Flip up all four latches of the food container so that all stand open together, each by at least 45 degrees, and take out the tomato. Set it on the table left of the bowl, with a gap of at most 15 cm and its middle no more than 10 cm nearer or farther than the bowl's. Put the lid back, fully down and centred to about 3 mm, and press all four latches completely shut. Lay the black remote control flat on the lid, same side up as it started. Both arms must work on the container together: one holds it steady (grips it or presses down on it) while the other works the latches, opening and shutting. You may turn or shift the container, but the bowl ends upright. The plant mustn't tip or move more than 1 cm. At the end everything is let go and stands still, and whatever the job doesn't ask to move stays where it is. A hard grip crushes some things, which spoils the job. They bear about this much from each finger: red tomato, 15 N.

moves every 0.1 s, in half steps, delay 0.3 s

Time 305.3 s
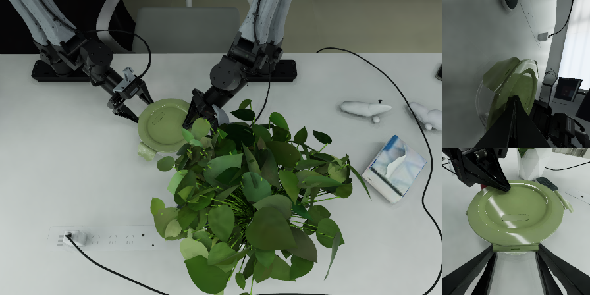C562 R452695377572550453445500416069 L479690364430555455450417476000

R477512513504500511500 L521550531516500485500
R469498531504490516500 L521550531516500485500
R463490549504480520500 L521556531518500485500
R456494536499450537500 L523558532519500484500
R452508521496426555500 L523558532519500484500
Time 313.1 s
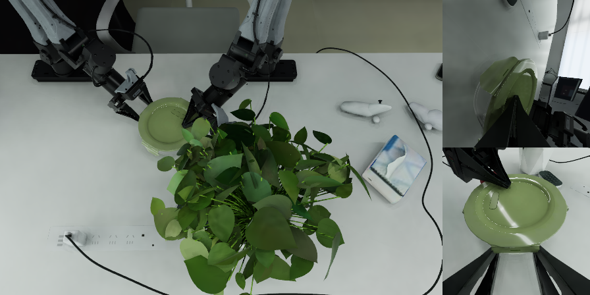C562 R452697378571555455446501416053 L479690365429555456450417476000

R522444480483502479520 L563614568541494462500
R517458483487502484500 L563614568541494462500
R497484497494502496500 L542578542525496475500
R476508509504502509500 L522540517510496487500
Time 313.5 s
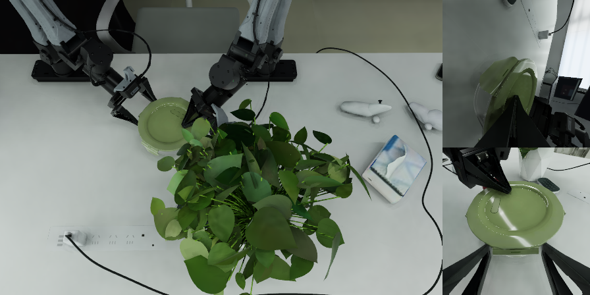C562 R453695377573551454446501416079 L478690365429555456450417476000

R465488516504502509500 L509512507502500493500
R460470520504500509500 L499490496494502500500
R474452499503488507500 L524496518503502490500
R490450480504474509500 L548502541512502482500
R498436434507470512500 L565482556502508463500
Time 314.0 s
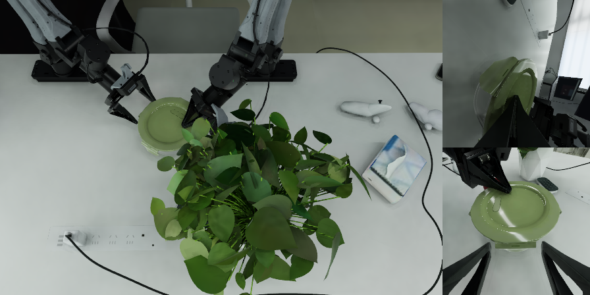C562 R451693379573551454446500416079 L478690365429555456450417476000

R502416413508468510500 L573460555490514446500
R507392381500470504500 L572426553469524433500
R511382365492472501500 L572406551454532426500
R531438361492474501500 L557428546454532437500
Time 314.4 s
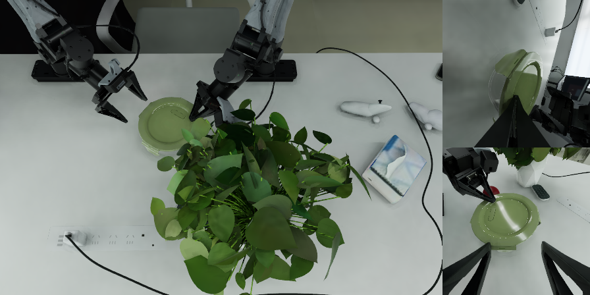C562 R447682370573553457449499414079 L485689371434563459442423474000

R551492362494478502500 L546456536455526447500
R569566387501480502500 L528484521469518465500
R580600402500482500500 L513482510476512482500
R583604411496484495500 L502476495481506495500
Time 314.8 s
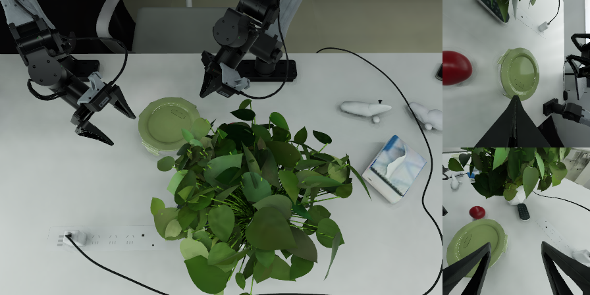C562 R448665344575552459454496411079 L492674379446571454420439500000

R588596412493484494500 L497472486484502502500
R583574422492484490500 L493468483485500506500
R574560430492486490500 L491468482483500507500
R556536450492490490500 L491468482484500508500
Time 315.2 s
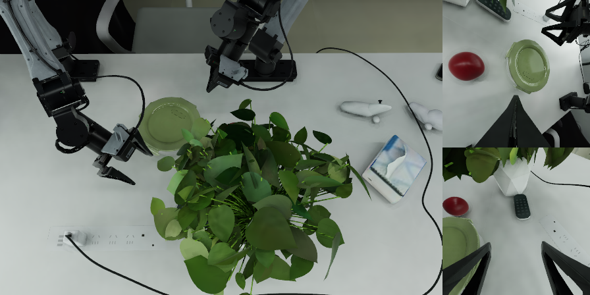C562 R458686330574560469460501408079 L495676384453576455413451509000

R541522462493492492500 L491466482484500508500
R529506480493492492500 L489468483486500508500
R522498485493494492500 L490474485490500506500
R518496491495494493500 L491480488491500506500
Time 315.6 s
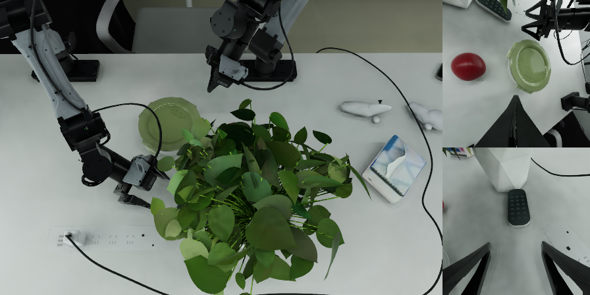C562 R466699321575560472464502407079 L495676384454575454413452510000

R518496491495494493500 L493490494
R516498492495494493500
R515500494496494495500
R511502496497496497500
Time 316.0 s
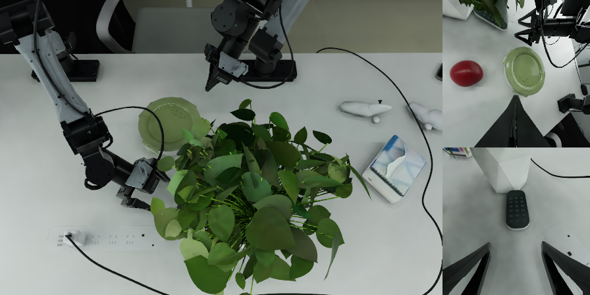C562 R467699319575560472464501407079 L494672382452571450414450512000

R509500496 L501504504
R507496497 L501504504
R503496497 L501504502
L503504501
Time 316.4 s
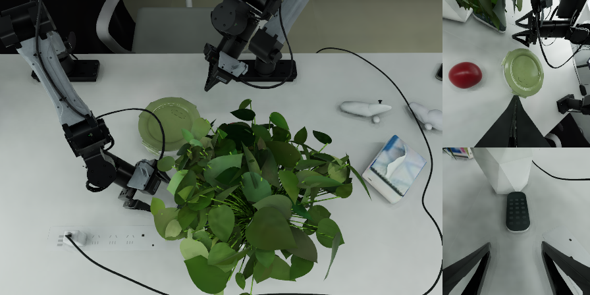C562 R469700319577558473466501406079 L494672381451571449414450513000

L503506501
L503506501
L503506501
L503504501
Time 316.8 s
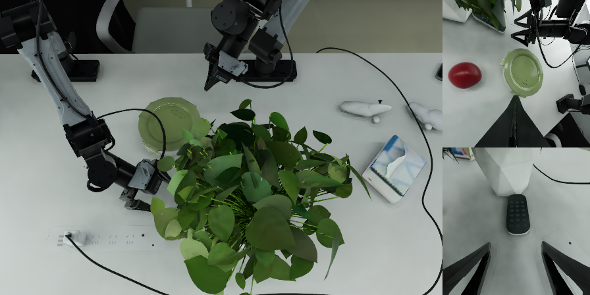C562 R470699318577557473467500406079 L494672382451570449414450513000

L501504502
L501504504
L501504504
L501504502
L501506502
L501504502
hold
L501504502
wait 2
R512506493
R526512485503502501500
R546520475
R560526477
R565532479
R561536480504502500500
R542534486
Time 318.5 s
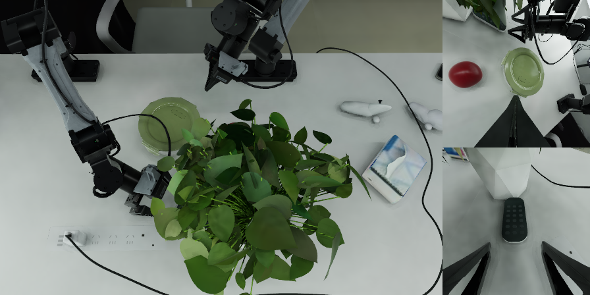C562 R474700315578556472467499405079 L494672382451571449414450513000

R524530491
R509524496
R504520499
R503516501503504501491
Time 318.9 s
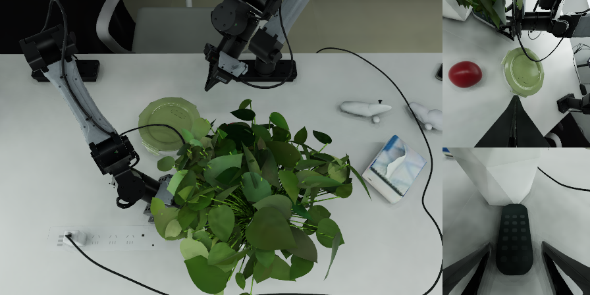C562 R484706312578556474469499405079 L494672382451571449414450513000

R503516503503502501491
R501516504503502501495
R501514504
R500516504
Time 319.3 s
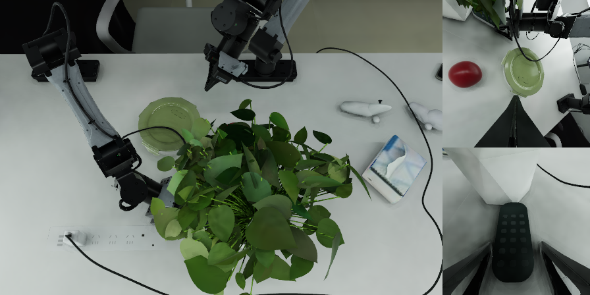C562 R485707311578556473468500405074 L494672382451571449414450513000

R500516504
R500516504501502504469
R498516505501502504469
R496514506504502505482
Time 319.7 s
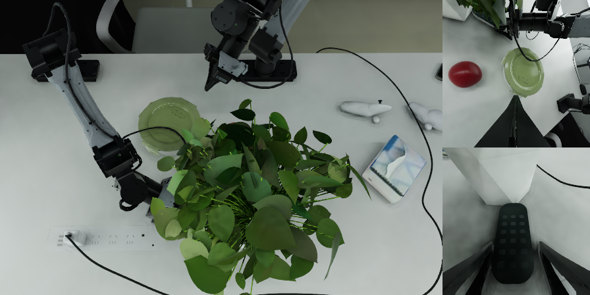C562 R485707311579556473468500405071 L494672382451571449414450513000

R496514506503502503486
R496514506503500503486
R496514506503500503486
R492506507
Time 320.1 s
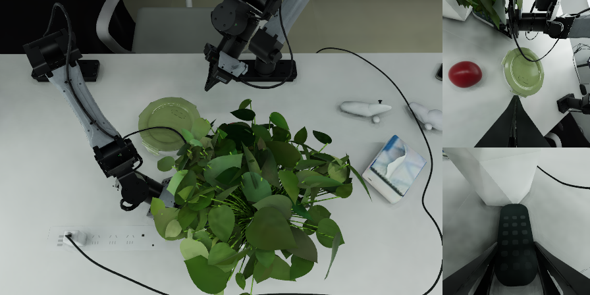C562 R485707311579555473468500405055 L494672382451571449414450513000

R489498511
R472480517
R456462524501498504490
R434454530
R424446530
R414438523
R414430521497496497490
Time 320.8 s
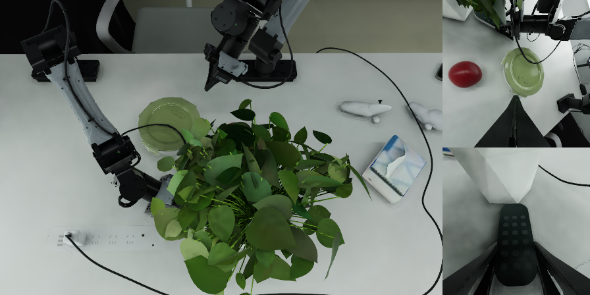C562 R483707313578556473467500405055 L494672382451571449414450513000

R419424519495496493490
R428420520492494490490
R449418512489494489490
R467416504487494488490
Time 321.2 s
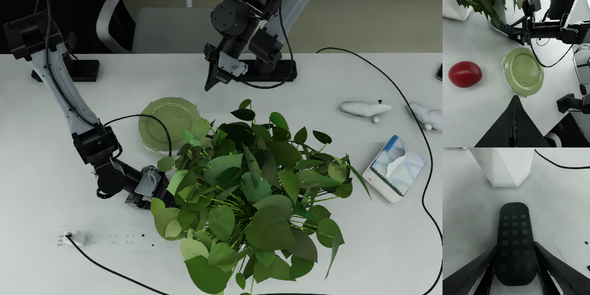C562 R469706318575561475466503406055 L494672382451571449414450513000

R490418495486492486490
R502420495485492484490
R508422493485492484490
R507424491485492484490
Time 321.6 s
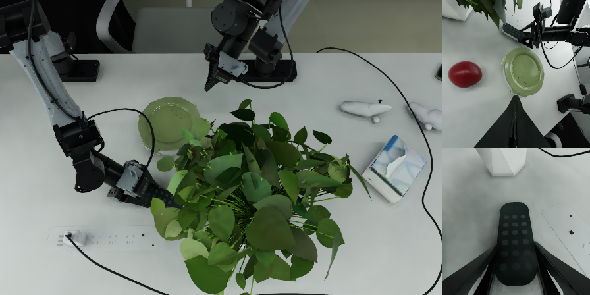C562 R459705321573564475464505407055 L494672382451571449414450513000

R507422491483492485490
R509420490483494485490
R506428489486494486490
R507446491489496489490
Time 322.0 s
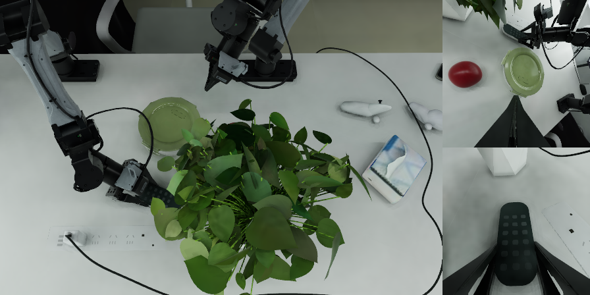C562 R459705322573564475465505407055 L494672382451571449414450513000

R504472494493498494490
R504490494
R502496495
R502498495
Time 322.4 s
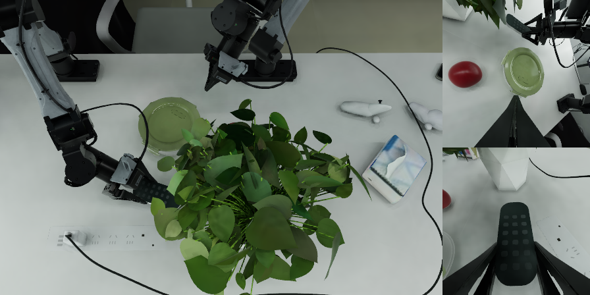C562 R460696321577558474467502406055 L494672382451571449414450513000

R502498495
R501498497
hold
hold
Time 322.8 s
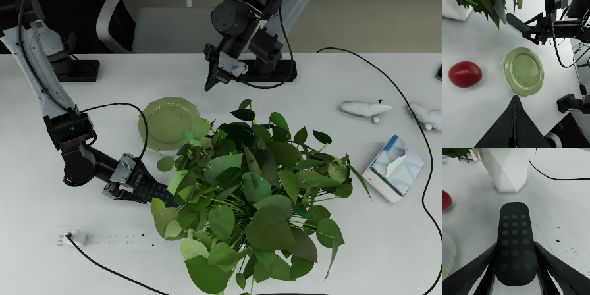C562 R460696321578557474467501406055 L494672382451571449414450513000

hold
R507490512501504502490
R513480527503508503490
R529454568504510505490
R544438607507510506490
R556426633507508506490
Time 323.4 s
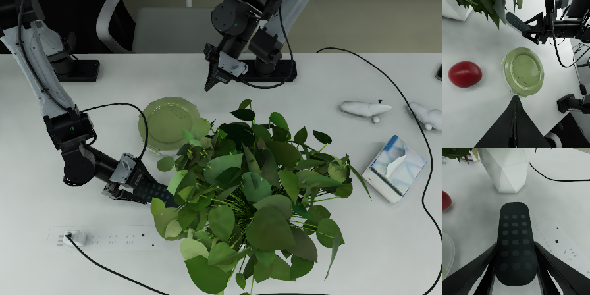C562 R460695321578557473467501406055 L494672382451571449414450513000

R556424637507510506490
R521448642509510505490
R487472649509510505490
R444520631507508502490
